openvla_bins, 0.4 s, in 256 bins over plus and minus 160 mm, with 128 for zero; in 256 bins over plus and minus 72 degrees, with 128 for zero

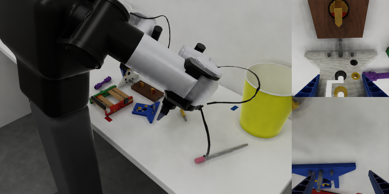R 62 62 1172, -32 68 66, -28 59 -75, 80. L -81 -118 1380, -24 59 77, -69 45 -56, 66. Camera 822, -1 -78 -62

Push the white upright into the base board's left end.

128 128 128 128 128 128 198 140 136 120 128 128 128 129
